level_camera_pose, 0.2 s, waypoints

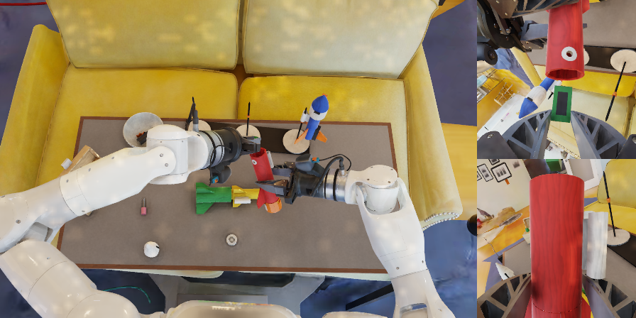R 84 1058 418, -91 34 24, 37 38 85, 42. L 49 944 472, 59 68 44, -81 48 34, 17. Camera 1459, 2 91 41, 100 -2 0
R521765354409534524537538585042 L512736368559568544419548534017

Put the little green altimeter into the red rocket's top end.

R521764354409534523536539585000 L513739368559568544419548534000
